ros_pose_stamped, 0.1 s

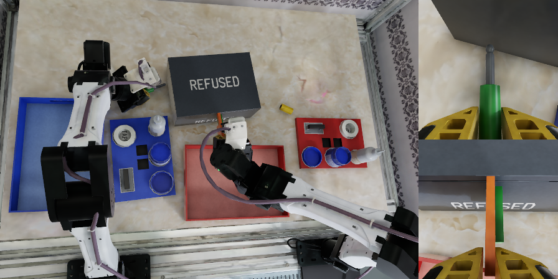R 321 10 88, 70 10 -70, 13 -99 -1, 7. L 468 216 44, 25 -58 -77, -92 -39 0, 16. Camera 153 202 860, 20 -19 -96, -5 -98 19
right_pose: {position: {x: 0.3211, y: 0.0099, z: 0.0881}, orientation: {x: -0.921, y: -0.059, z: -0.383, w: 0.032}}
right_gripper: {position: 0.0072}
left_pose: {position: {x: 0.4679, y: 0.2165, z: 0.0441}, orientation: {x: 0.786, y: -0.518, z: 0.282, w: 0.185}}
left_gripper: {position: 0.0155}

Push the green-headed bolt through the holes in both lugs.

right_pose: {position: {x: 0.3193, y: 0.0066, z: 0.0911}, orientation: {x: -0.921, y: -0.063, z: -0.384, w: 0.024}}
right_gripper: {position: 0.0030}
left_pose: {position: {x: 0.4678, y: 0.2165, z: 0.0441}, orientation: {x: 0.786, y: -0.518, z: 0.283, w: 0.185}}
left_gripper: {position: 0.0000}
